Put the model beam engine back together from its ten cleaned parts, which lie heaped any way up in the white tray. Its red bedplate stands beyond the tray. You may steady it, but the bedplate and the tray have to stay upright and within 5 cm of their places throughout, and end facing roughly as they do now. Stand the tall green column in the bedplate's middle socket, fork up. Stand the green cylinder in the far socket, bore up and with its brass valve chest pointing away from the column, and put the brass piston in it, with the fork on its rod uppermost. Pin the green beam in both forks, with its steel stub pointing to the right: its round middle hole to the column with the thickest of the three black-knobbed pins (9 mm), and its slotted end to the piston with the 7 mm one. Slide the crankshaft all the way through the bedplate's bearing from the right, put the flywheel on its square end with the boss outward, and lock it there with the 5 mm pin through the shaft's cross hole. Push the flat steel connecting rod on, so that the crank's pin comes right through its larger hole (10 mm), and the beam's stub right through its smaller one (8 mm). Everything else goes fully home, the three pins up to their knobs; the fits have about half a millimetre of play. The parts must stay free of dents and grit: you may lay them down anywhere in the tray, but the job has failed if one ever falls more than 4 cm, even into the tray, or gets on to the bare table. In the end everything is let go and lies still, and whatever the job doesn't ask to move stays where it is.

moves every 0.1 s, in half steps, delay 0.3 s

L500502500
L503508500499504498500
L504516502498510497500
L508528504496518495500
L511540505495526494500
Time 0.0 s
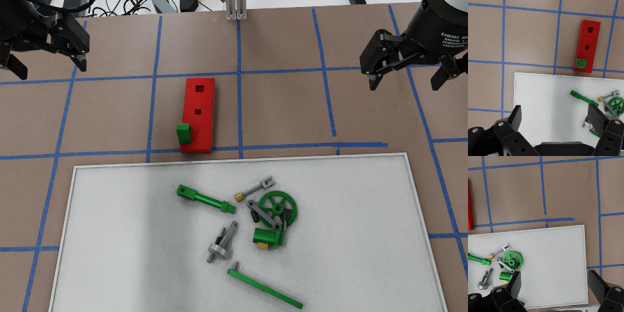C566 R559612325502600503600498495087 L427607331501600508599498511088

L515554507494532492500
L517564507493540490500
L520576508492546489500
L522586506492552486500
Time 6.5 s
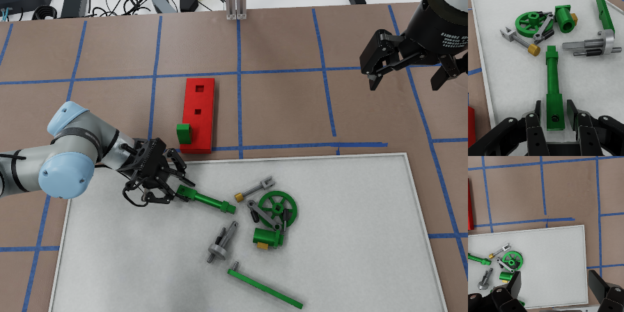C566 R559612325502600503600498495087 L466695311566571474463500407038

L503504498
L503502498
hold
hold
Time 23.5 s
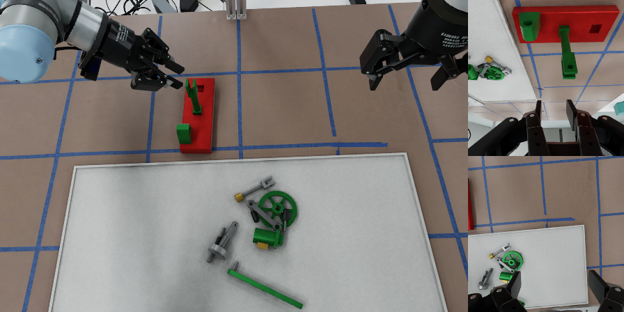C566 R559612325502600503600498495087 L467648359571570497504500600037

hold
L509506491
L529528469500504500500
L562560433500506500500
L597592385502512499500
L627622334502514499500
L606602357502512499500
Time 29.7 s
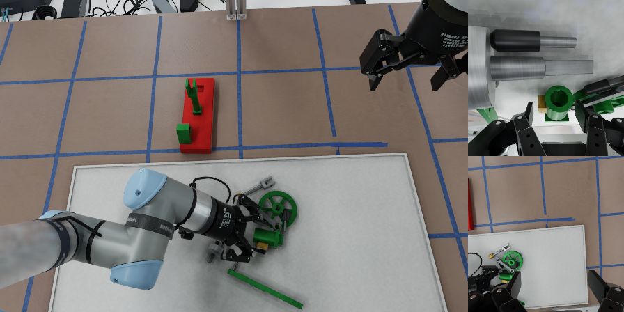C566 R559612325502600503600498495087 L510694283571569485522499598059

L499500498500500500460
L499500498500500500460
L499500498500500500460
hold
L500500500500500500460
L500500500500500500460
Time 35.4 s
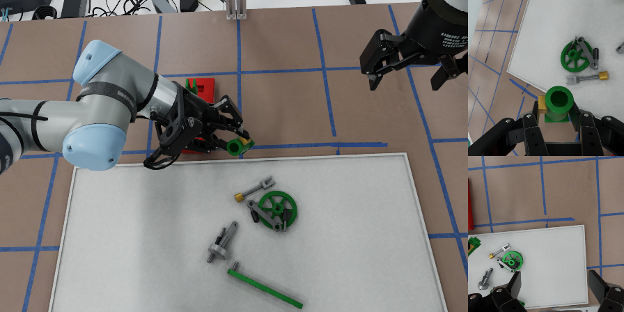C566 R559612325502600503600498495087 L496658332570571489433560457043

L396450688431420508490
L394454675433422506490
L395458659437426506490
L400462641442432505490
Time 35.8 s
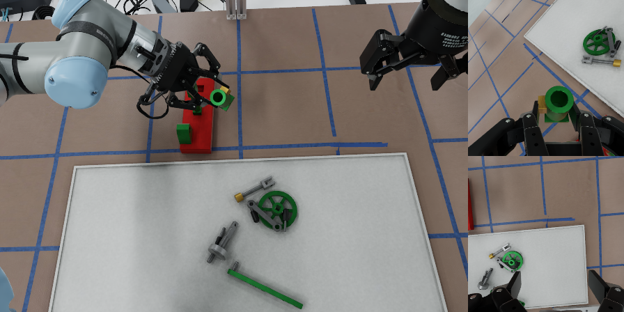C566 R559612325502600503600498495087 L483650359570571493455537419043

L407468624448438503490
L419472603455446503490
L432480581464456501490
L449486556473468500490
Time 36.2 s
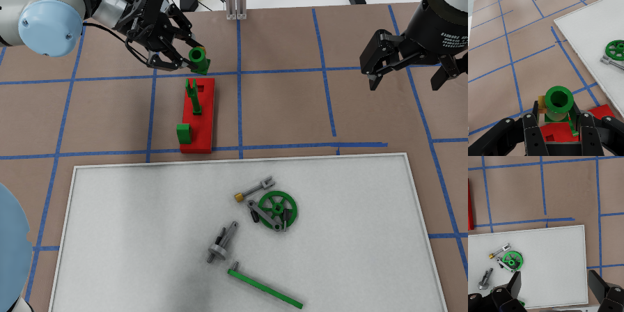C566 R559612325502600503600498495087 L472645377570571496480514403043

L467494536483480500490
L478498521490488500490
L488502511494494499490
L494502505
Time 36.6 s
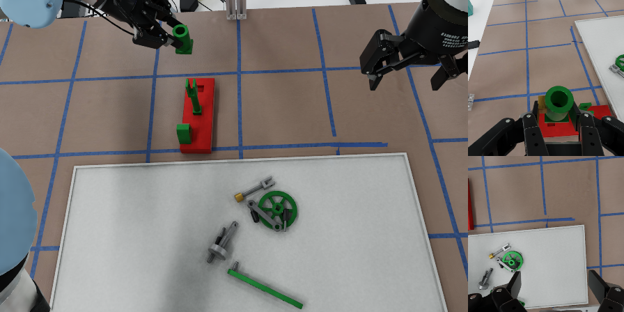C566 R559612325502600503600498495087 L465643385570571498494503400043

L495504504
L497504502
L498504501
hold
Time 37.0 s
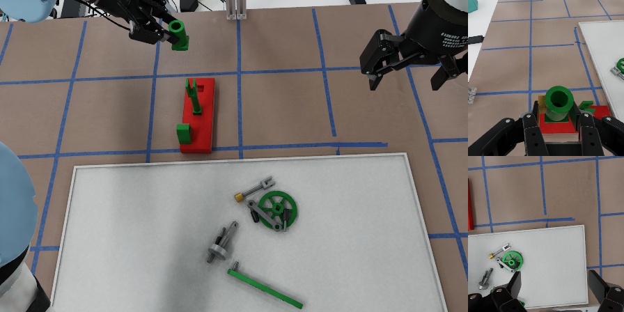C566 R559612325502600503600498495087 L464643386571571498497501400043

hold
hold
hold
hold
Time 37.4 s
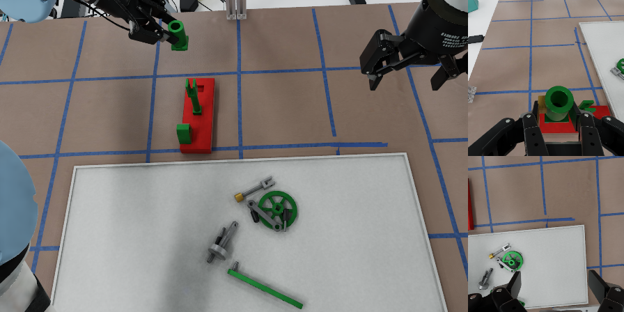C566 R559612325502600503600498495087 L464644386571571498497500400043

L502522503
L510580507
L521652509
L531714505
L538740498498500501490
L535712490
L526652488
L517594490
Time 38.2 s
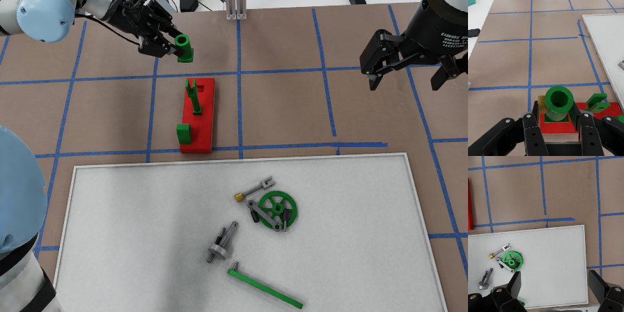C566 R559612325502600503600498495087 L467666387571571498497500400043

L510550493
L505524496
L502510499
hold
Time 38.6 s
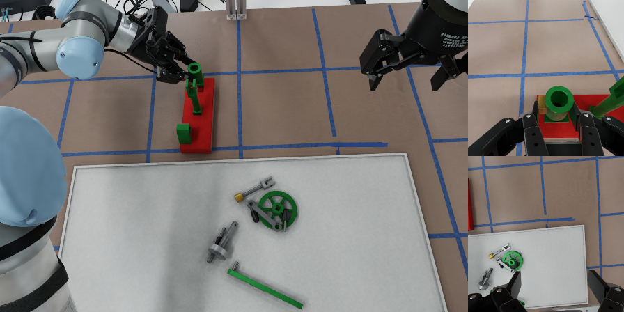C566 R559612325502600503600498495087 L469680386570571498497500400043

L498494501
L498490501
L498490501
L498490501
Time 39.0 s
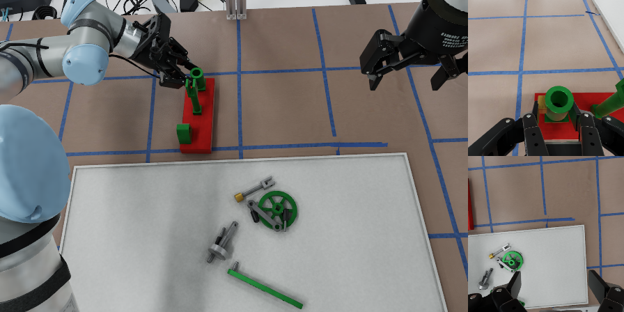C566 R559612325502600503600498495087 L469682386570571498497499400043

L498490501
L498492501
L498494501
hold
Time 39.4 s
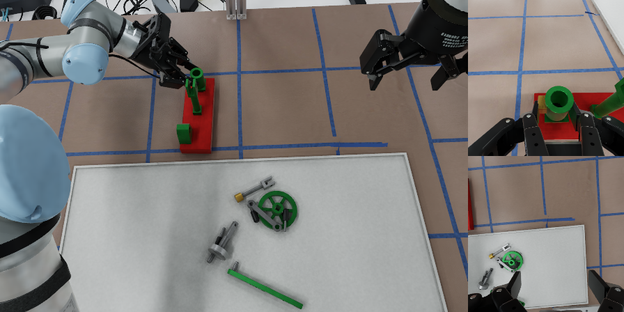C566 R559612325502600503600498495087 L469682386570571497497499400043

hold
hold
hold
hold
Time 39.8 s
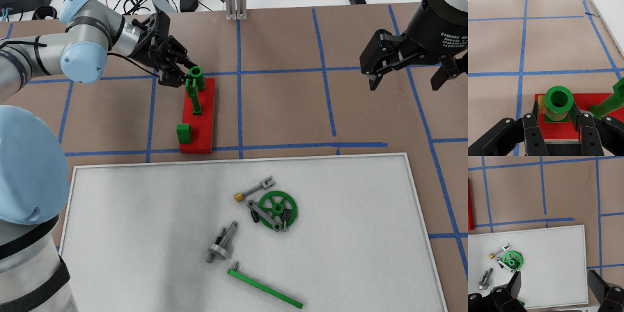C566 R559612325502600503600498495087 L469681386570571498497499400043

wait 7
L500506500
L500510500499502498490
L500510500
L500510500
L500510500
L498508501
L498508501
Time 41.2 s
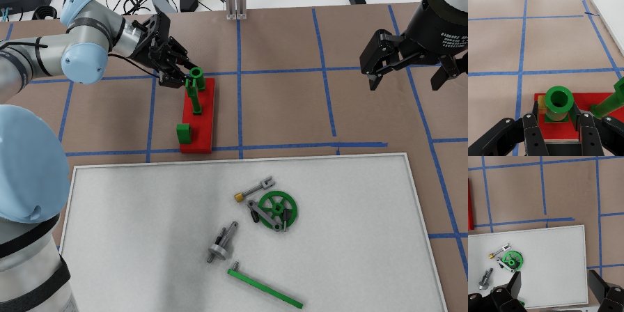C566 R559612325502600503600498495087 L469682386571571497496499400043

L500506503
L500506503
L501504502
L500504500
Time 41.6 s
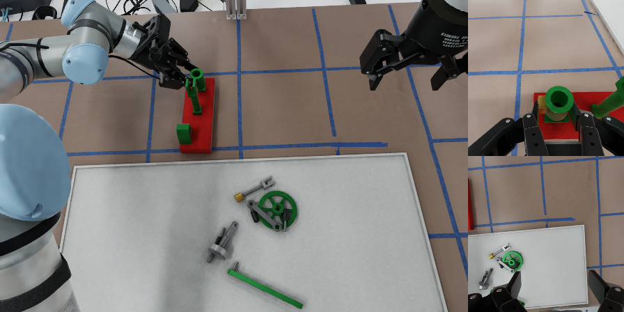C566 R559612325502600503600498495087 L469683386571571497496499400043

hold
L498502501
hold
L498502501
L500504500
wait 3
L500502500
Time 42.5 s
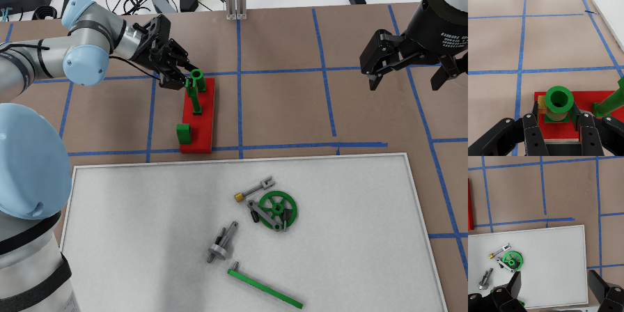C566 R559612325502600503600498495087 L469684386571570497496499400043

hold
L500504500
hold
L500506500
L500506500
L500506500
L500508500
L500508500
L500506500
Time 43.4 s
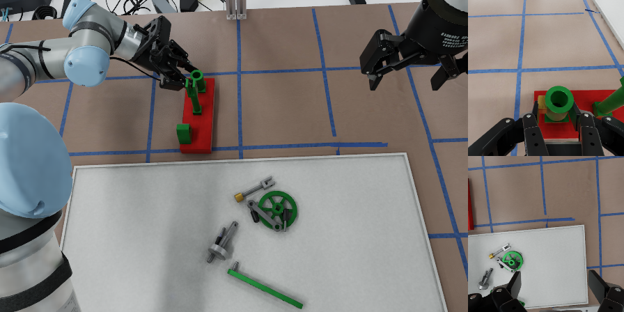C566 R559612325502600503600498495087 L469685386571571497496499400043

L500504500
L500504500
hold
hold
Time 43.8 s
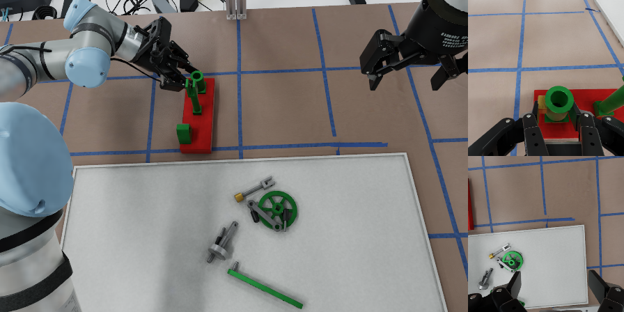C566 R559612325502600503600498495087 L469686386571571497496499400043

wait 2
L499502498498500501514
L499502498498500501514
L499502498498500501514
L499502498498500501514
L500502500500500500513
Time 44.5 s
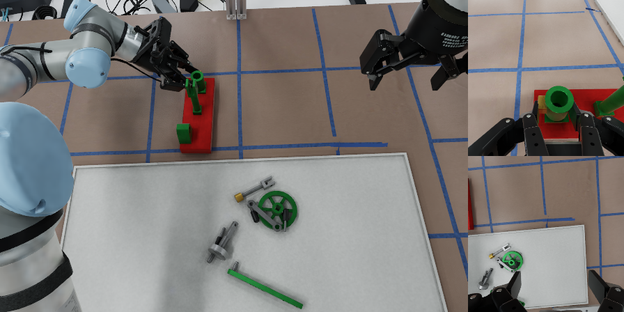C566 R559612325502600503600498495087 L469686386571570497496499400043

L500498500
hold
hold
hold
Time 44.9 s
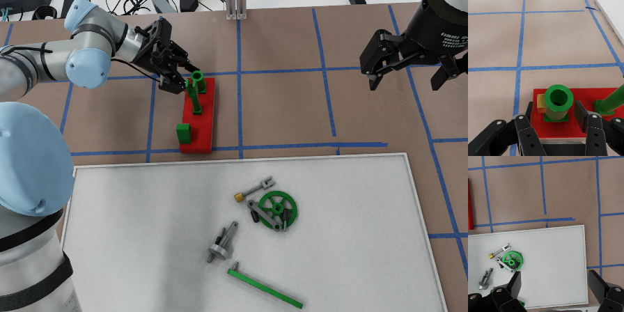C566 R559612325502600503600498495087 L469686386571571497496499400057

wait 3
L496492501
L488486501
L477468502
L464454501
L460430502
L455408503
L465424503
L477444502
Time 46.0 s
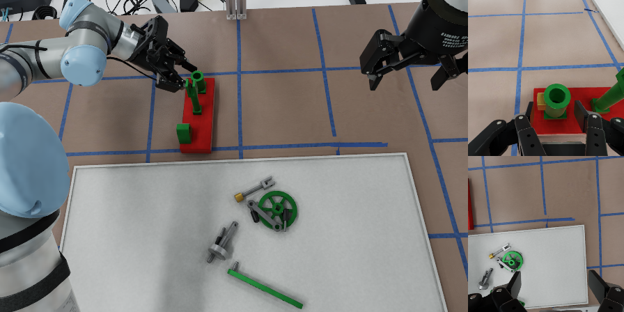C566 R559612325502600503600498495087 L466681386571570497496499400057

L487468502
L493484500
L496492501
L498496501
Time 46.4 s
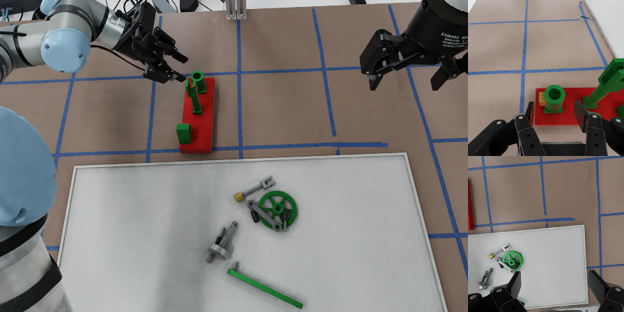C566 R559612325502600503600498495087 L463674386571570497496499400057

L498498501
hold
hold
L498498497498500501500
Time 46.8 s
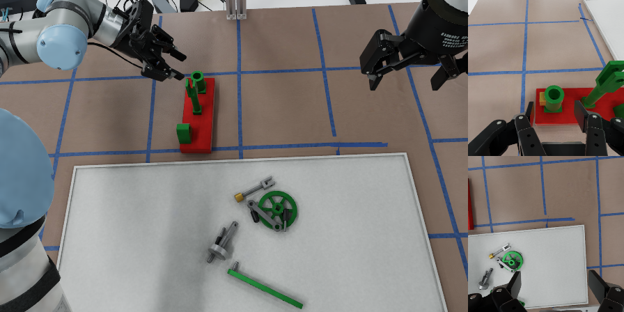C566 R559612325502600503600498495087 L462673386571571497496499400057

L495492486495496506500
L491484470488490511500
L484474450483484517500
L477466428476476525500
L469456406471468531500
L461448388467460536500
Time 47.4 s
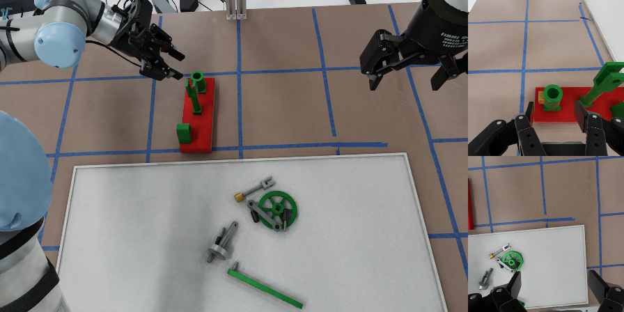C566 R559612325502600503600498495087 L461671384569573497499497400057

L452442369464452543500
L444440353464444546500
L436440339465438550500
L429442329467434553500
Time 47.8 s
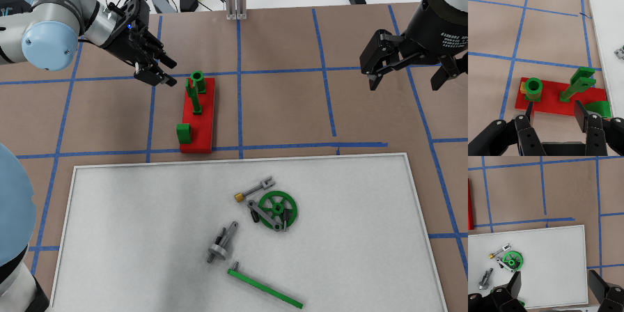C566 R559612325502600503600498495087 L456664371557582496517483403057

L424444323470430554500
L422450320475426555500
L420454321480426554500
L421460325485426551500
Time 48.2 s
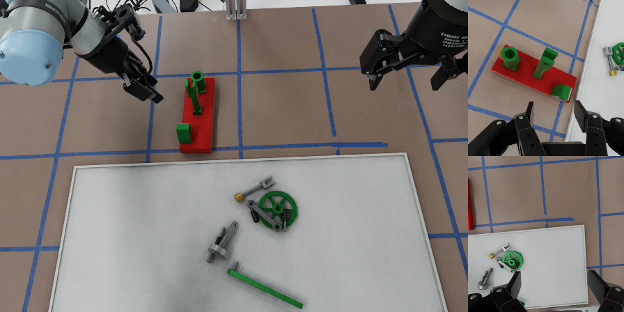C566 R559612325502600503600498495087 L448657351539592496546477414057

L422466334490428547500
L426472346493432545500
L433478363496438540500
L442484382500446534500
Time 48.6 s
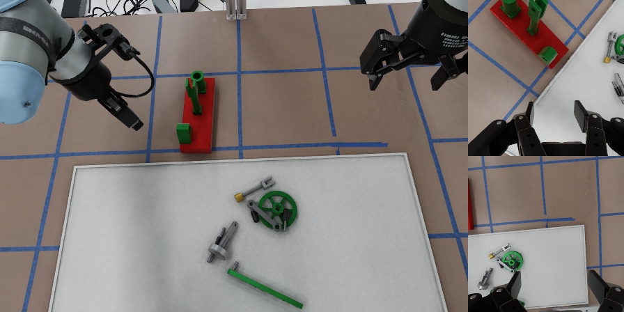C566 R559612325502600503600498495087 L438651330519598498574484435057

L454490405500458527500
L467494430501470519500
L480498455501480512500
L488502474500488507500
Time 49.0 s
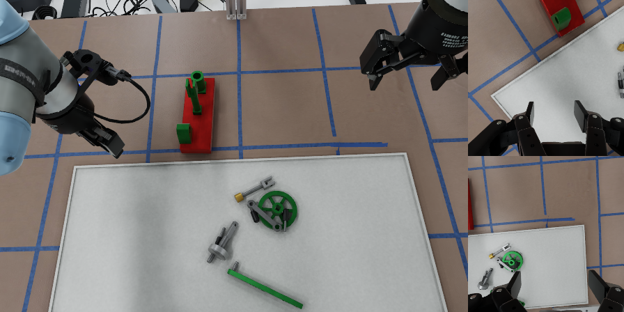C566 R559612325502600503600498495087 L431649317505600499588495452057

L495502486501494504500
L500504493
L500504497
L500504497
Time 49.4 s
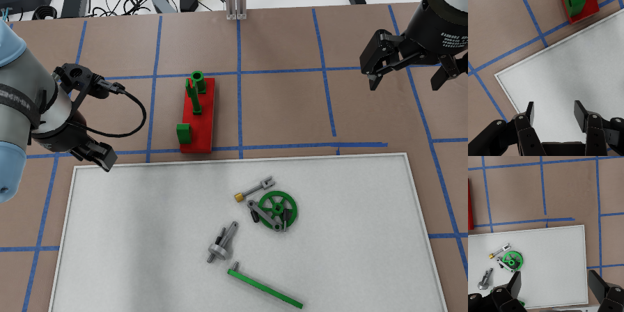C566 R559612325502600503600498495087 L428648311500600500592500460057

hold
hold
hold
hold
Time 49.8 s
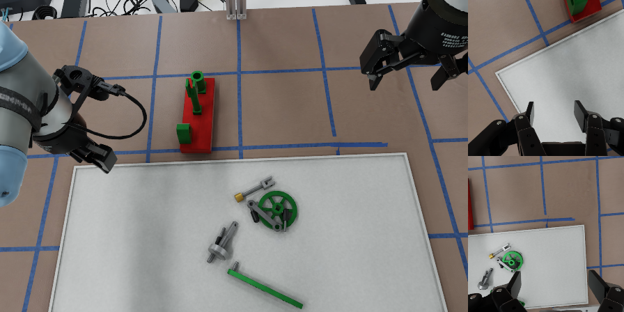C566 R559612325502600503600498495087 L428649311499600500592501460057

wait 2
R500502500
R498506501498496501500
R494514502497490502500
R491524504494484505500
R486536505493476507500
R482548506490470510500
R477558506488462514500
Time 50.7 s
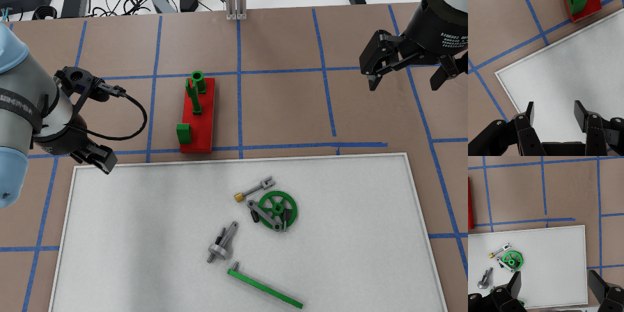C566 R558613325501600502600499498087 L428649311499600500592501460057

R474566509487456517500
R470574509487450519500
R467582509486446522500
R464588509486442525500
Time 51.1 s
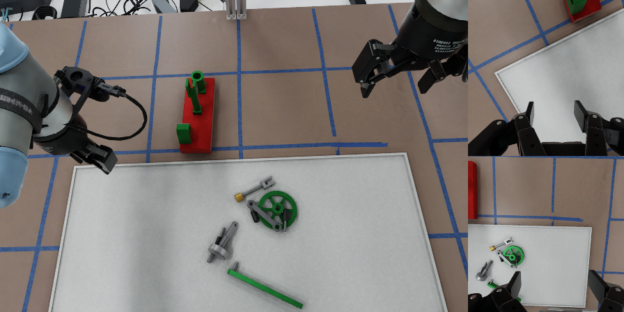C566 R555620326496600497599504513087 L428649311499600500592501460057

R460594506487438529500
R459598505488434531500
R457602502489432535500
R454604501491430539500
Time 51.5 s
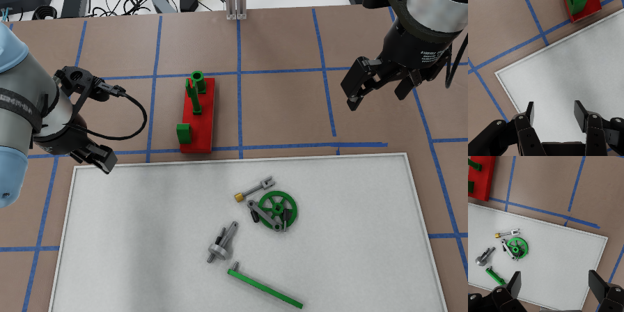C566 R552629327489599490593514533087 L428649311499600500592501460057

R453606500494428544500
R452606498497428547500
R452606495499428550500
R451604493501430553500
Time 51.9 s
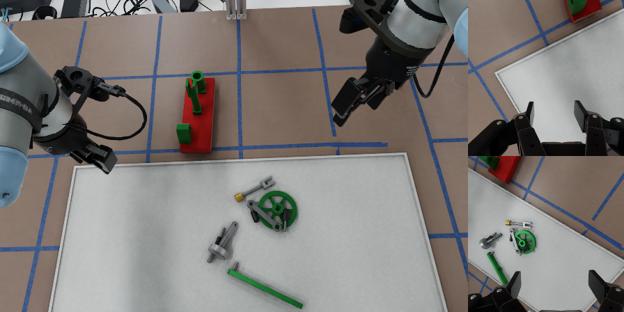C566 R546642327477595480574531560087 L428649311499600500592501460057

R450602492503432555500
R451600491507434557500
R451598491510436559500
R452594488513440559500
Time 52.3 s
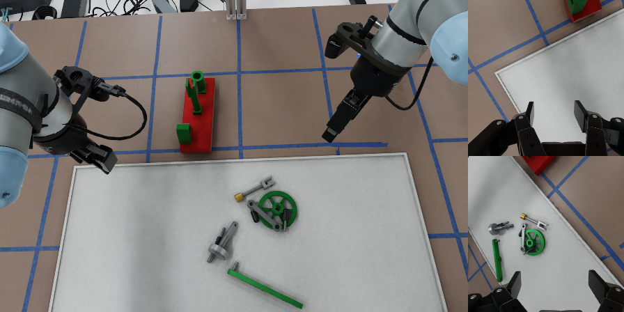C566 R540653327466590472549542576087 L428649311499600500592501460057

R452590488517444562500
R455586488519448560500
R456582487522452561500
R459578488523456560500
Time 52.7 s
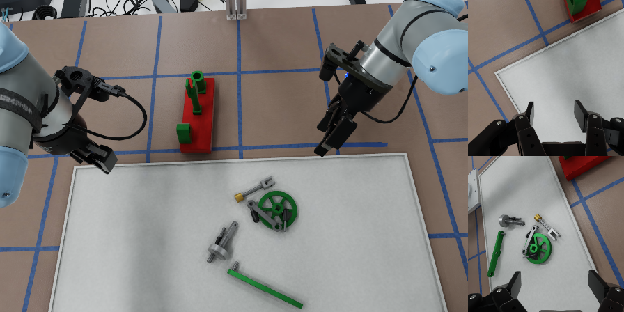C566 R534666325452580464512547588087 L428649311499600500592501460057

R462574488525460558500
R462568488525464556500
R465564489526468553500
R467558489526472550500
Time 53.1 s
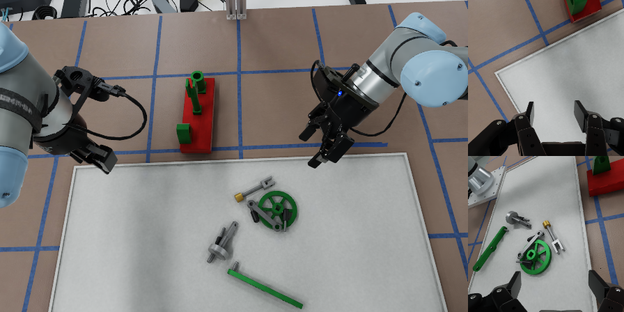C566 R529676324440570461484538591087 L428649311499600500592501460057

R471554491527474547500
R474548492524478544500
R477542492524482540500
R480538492520486535500
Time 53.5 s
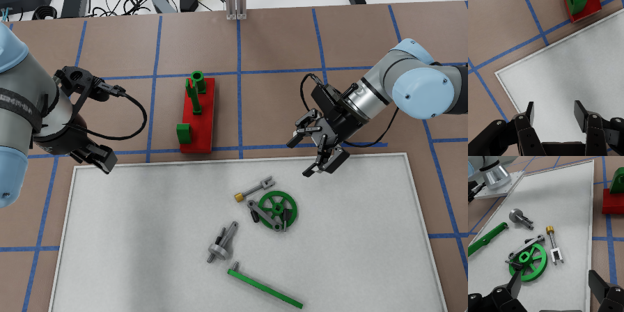C566 R525683323431560459465522591087 L428649311499600500592501460057

R483532493518488529500
R486528495516492526500
R488522497514494519500
R492516499509496513500
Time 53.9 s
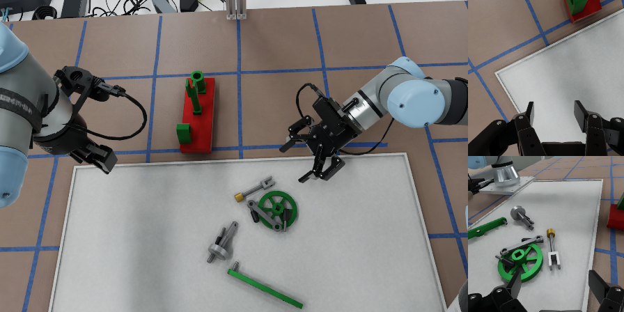C566 R522687322426554459457509590087 L428649311499600500592501460057

R494510499506498508500
R497506500504498505500
hold
hold
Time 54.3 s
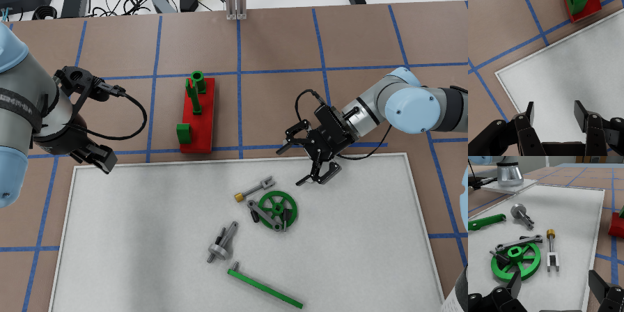C566 R521689321423550460455501589087 L428649311499600500592501460057

hold
hold
hold
hold
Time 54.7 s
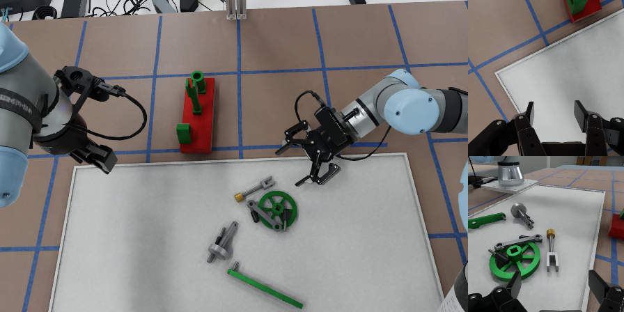C566 R521690321423550460454500589087 L428649311499600500592501460057

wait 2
R493504497500500500460
R486508495499500498460
R481510491500500497460
R477512489
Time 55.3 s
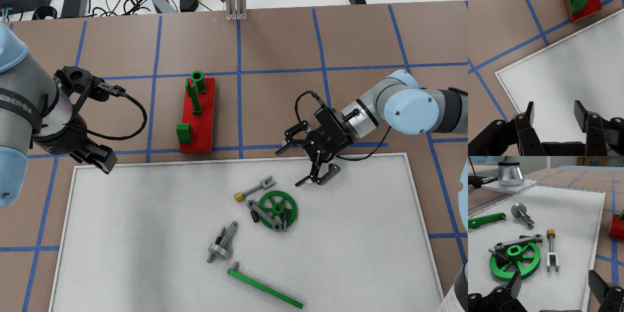C566 R521690321423549460454500589087 L428649311499600500592501460057

R477512489500500497460
R480510490502500499465
R483510490500500500479
R483510490500500500479
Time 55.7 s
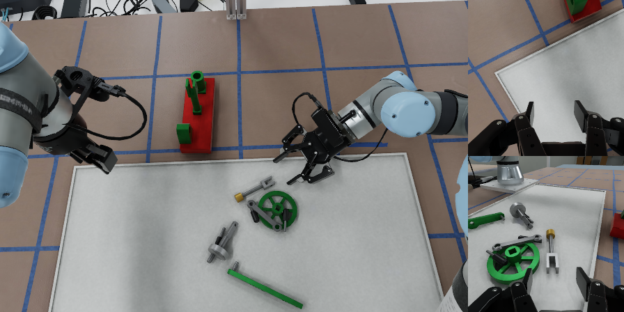C566 R519691321423550460454500589047 L428649311499600500592501460057

R484510492500500500486
R486510491
R487508492
R487508492
